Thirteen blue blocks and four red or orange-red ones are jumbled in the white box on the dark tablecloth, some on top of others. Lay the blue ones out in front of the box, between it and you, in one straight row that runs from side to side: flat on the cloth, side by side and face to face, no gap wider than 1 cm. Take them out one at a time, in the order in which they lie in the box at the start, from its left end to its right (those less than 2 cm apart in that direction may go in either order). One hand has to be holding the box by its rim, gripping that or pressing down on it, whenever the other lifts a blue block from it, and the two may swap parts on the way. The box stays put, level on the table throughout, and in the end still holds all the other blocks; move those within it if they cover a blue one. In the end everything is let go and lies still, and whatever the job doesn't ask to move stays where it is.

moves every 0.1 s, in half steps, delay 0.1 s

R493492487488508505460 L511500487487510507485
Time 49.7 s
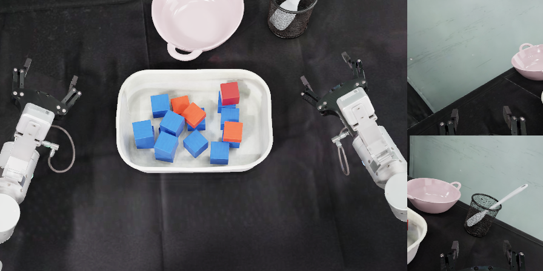C569 R546752378461516591585468542071e600718246 L433746373520510597591534477072e406716233

R488482475473516508460 L524498474477518514485
R478472468471516510464 L525492468475522516490
R478472468471516512484 L529494468475522516500
R474476468471518512494 L526494470475522518500
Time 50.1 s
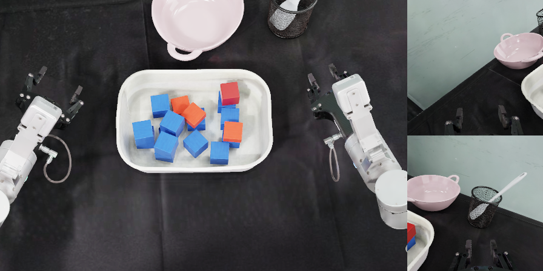C569 R543749373471534589591483537026e598719243 L438746367531532590583537458057e399711233

R470476470473518512500 L530490472475522516500
R466478473473518512500 L530490476475522516500
R466482477471518512500 L532490478477522516500
R459480481471518514500 L533488483477522516500
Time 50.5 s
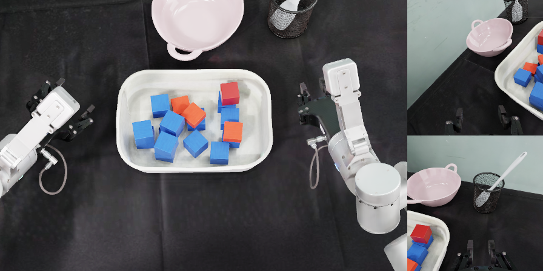C569 R538747366480552583597496525025e589724243 L445746361540552575570535438057e393705237

R457482485473518514500 L535490485475522518500
R455486486473518514500 L535488491477522518500
R455490486471518514500 L537488495477522516500
R453492488471518514500 L538492497475522516500
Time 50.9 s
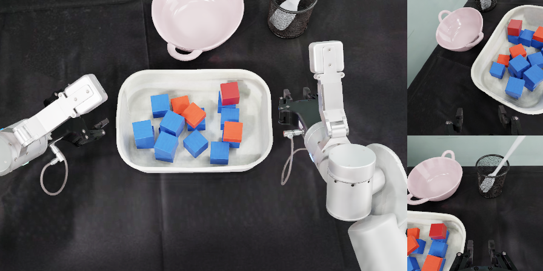C569 R531746362486568572599508511025e571728247 L452747357543571555555528421057e392700247

R453494488471520514500e411494539 L542490499475522514500
R468494496483512511500e475492532 L542490501477522514500
R492494503 L542492501477522516500
L538494501479520516500
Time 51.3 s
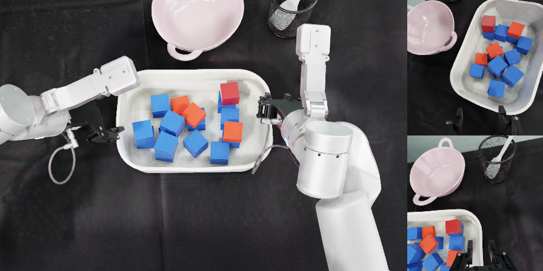C569 R525745361488576564599515501025e559728252 L460747355542585532538516409057e396694262

L534492503483518513500
Re535498511 L526494502485514509500
Re545496514 L514494505492506505500
R508500503 L512496503494506506500
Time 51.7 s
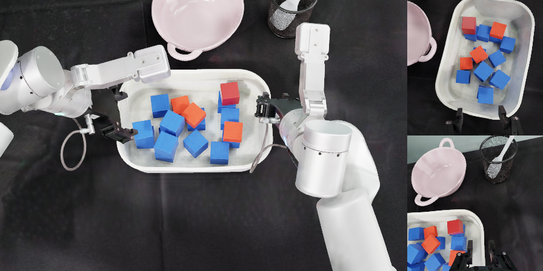C569 R525745361487576564599515501025e562728253 L465746354538590519528508404057e400688273

L514500499491508507500e510466531
Re531496510 L518498501492508505500e511462535
Re539492513 L510496503493508508500
R506500500 L512498501491508507500
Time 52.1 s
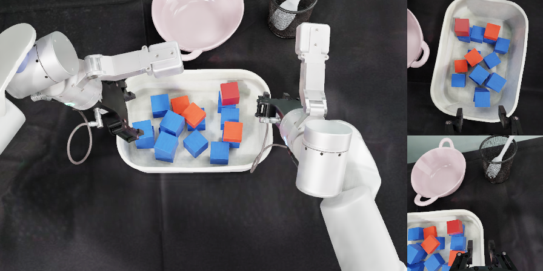C569 R525745361487576564599515501025e567727255 L468746354535593511523502403057e403684278

L514498501494508506500
Re518496505 L508498503e507478515
Re518496505 Le499482508
R504498502 L496498504
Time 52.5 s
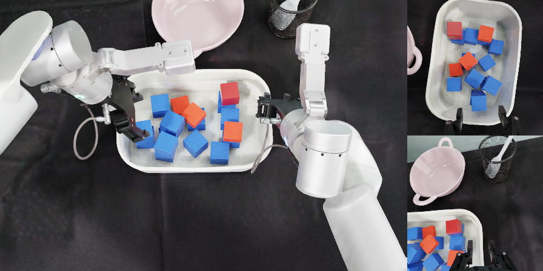C569 R525745361488576564599515501025e570727256 L470746353534594507520500402057e405681282

L496500504
hold
hold
hold
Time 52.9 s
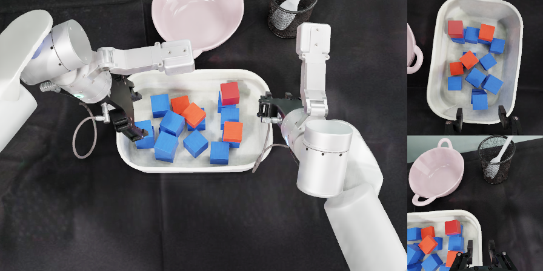C569 R525745361488576564599515501025e571726256 L470746354534594507520500402057e405680282

hold
R496528496 L502514500500498500483
R494550494500498500500 L502524498500498500483
R497560488 L505530492498500500489
R501538492 L506520494
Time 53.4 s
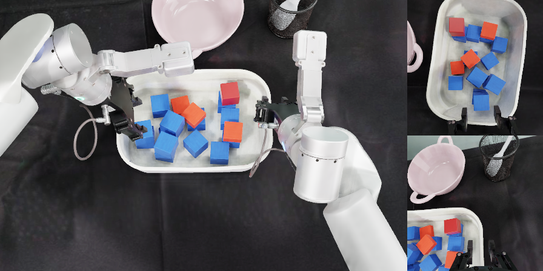C569 R524752361487575564599515502025e574726255 L470749354533594507521500402041e405681282

R498530494e522494502 L506518496e500490504
R496530498e524494504 L504518496e500488504
R498528498 L498514500
R498522498 L500512500
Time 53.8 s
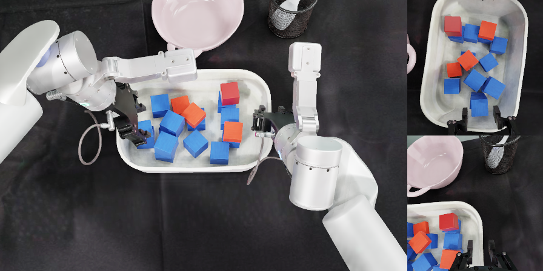C569 R523757360487576564599515502025e577726255 L470752353533594507520500402041e406680282

R498518498 L502512498
R500516498 L504510496
R500514498 L502506496
R498516498 L502504498
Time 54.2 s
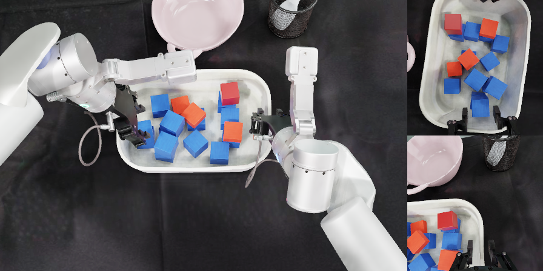C569 R523760360487576564599515502025e578726255 L470754353533594507521500402041e406680282

R498518498 L502502498e498488504
R498516498 L502502498e498488504
R500510498500498498475
R500504498500498498475
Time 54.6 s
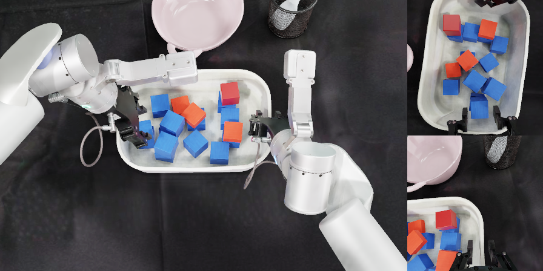C569 R522762360487576564599515503014e578726254 L471754353533594507520500402041e406679283

R502502498500500500486
hold
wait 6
L500512500500498500500
L498522500
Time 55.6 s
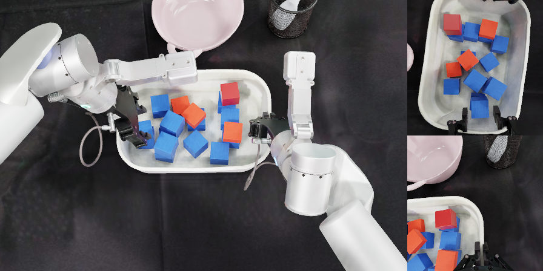C569 R522762360487576564599515503004e578726254 L470754354533594508521501402041e406680282

L500536496
L504542494
L506536494
L504526494
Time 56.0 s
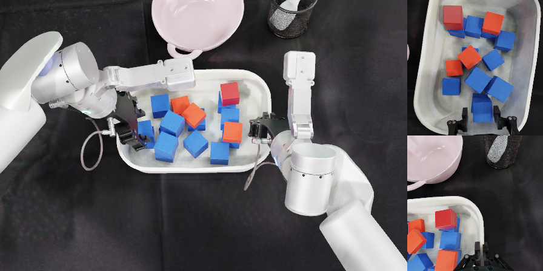C569 R522762360487576564599515503004e578726254 L470761353533594508522500402041e407682282

L504512496500500500460
L504506496500500500460
L504504496498500500472
L504504496498500500472
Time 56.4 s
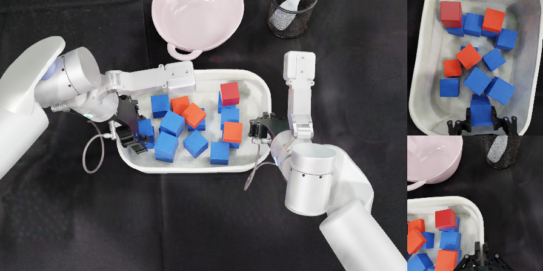C569 R522762360487576564599515503004e578726254 L470762354533594508522500402029e407683282

L504502496500500500472
L504486496
L502472496
L502448500
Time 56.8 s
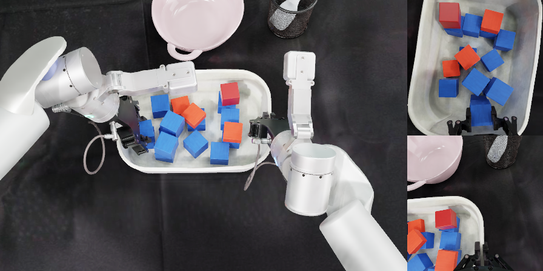C569 R522762360487576564599515503004e578726254 L470760353533594508522500402029e406682282

L502434502
L502454504
L502484502
hold
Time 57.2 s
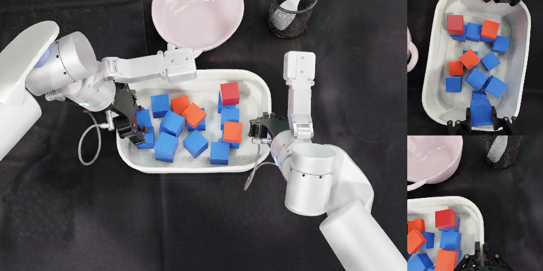C569 R522762360487576564599515503004e578726254 L470752353533594508522501402029e404678281

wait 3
L484500475498504500490
L466500449
L456502442500504500490
L456502442500506500490
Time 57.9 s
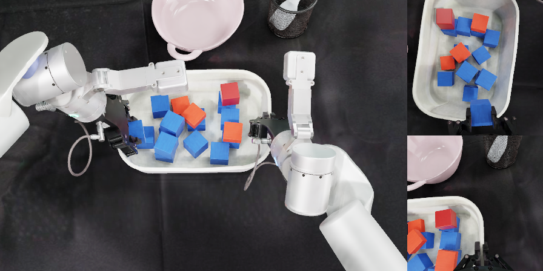C569 R522762360487576564599515503004e578726254 L465752346533594507519500402029e398678276

L457502440500506500490
L457502440500506500490
L457506440
L457508440498504500490
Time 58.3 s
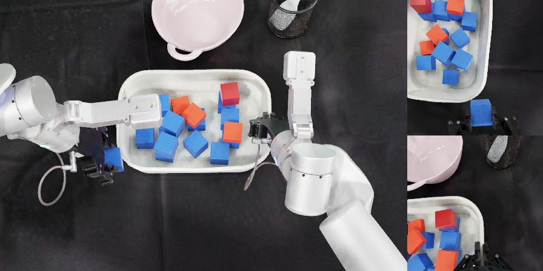C569 R522762360487576564599515503004e578726254 L457752334534594506515501401029e389676266

L457508440498506500490e464480449
L458520443500506500490e468482451
L458530449500506500490
L464536449
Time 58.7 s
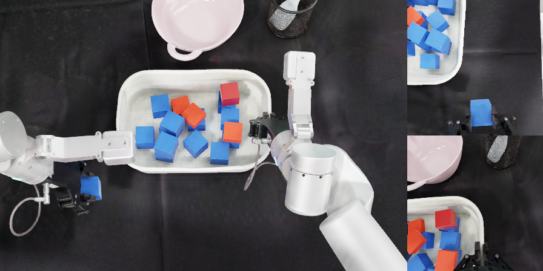C569 R522762360487576564599515503004e578726254 L449755323535594504511500401029e383674257

L473542462500504502490
L484544475
L489540481
L489534485
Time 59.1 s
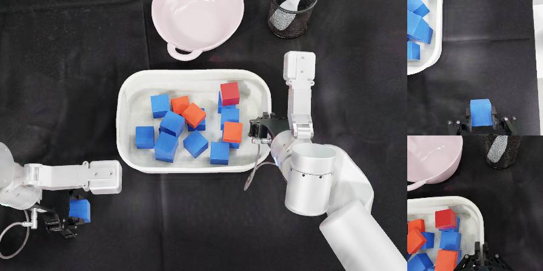C569 R522762360487576564599515503004e578726254 L445763317534594504509501400029e381674252

L491528489498502500490
L494518494
L498514496
L502516498
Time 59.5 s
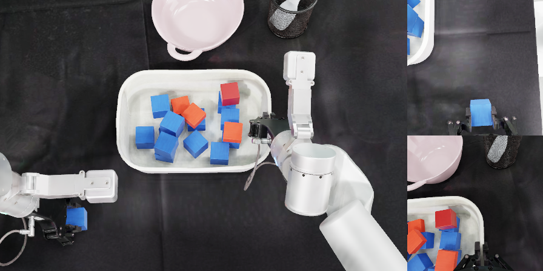C569 R522762360487576564599515503004e578726254 L443767316534594503508500400029e381675252

L500518498
L500518498
L500518498
L502514498
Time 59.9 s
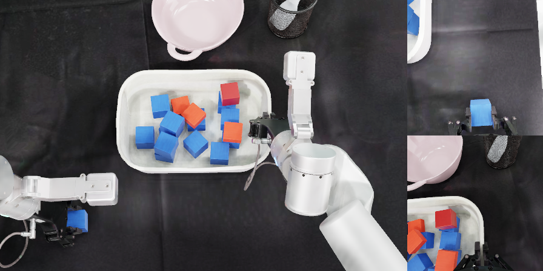C569 R522762360487576564599515503004e578726254 L443770316534594503508500400029e381676252

L502508498500500500517
L502504500500500500517
L502502498500500500514
hold
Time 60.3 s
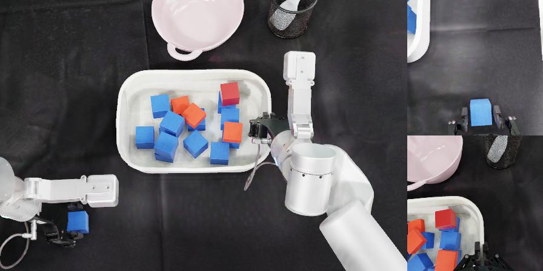C569 R522762360487576564599515503004e578726254 L443771316534594503508500400045e381676252

hold
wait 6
L502468504
L506436506500502502500
L515420533502502506500
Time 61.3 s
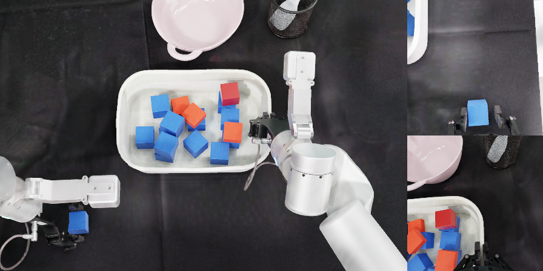C569 R522762360487576564599515503004e578726254 L444765315534594501508499400045e382675254

L528422552501502508500
L545446566504502506500
L545472570504502506500
L540486557502502506500
